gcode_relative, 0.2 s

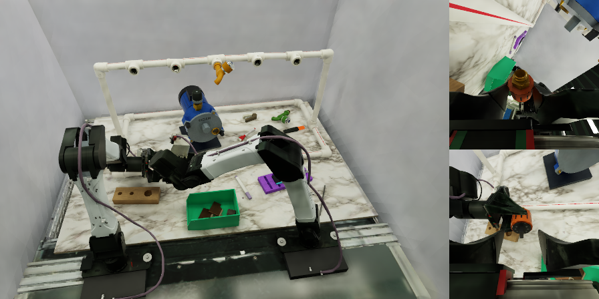R 255 130 141, 86 24 -45, 12 -95 -29, 78. L 299 146 111, 11 -96 -27, 50 -18 85, 52. Camera -425 22 886, 71 -9 -70, -12 -99 0

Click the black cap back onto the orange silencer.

T1 G91 G1 X0.3 Y0.3 Z-0.6 A0.0 B0.0 C0.0 S78.0
T2 G91 G1 X-1.3 Y-0.1 Z-0.2 A-0.2 B0.5 C0.1 S10.6
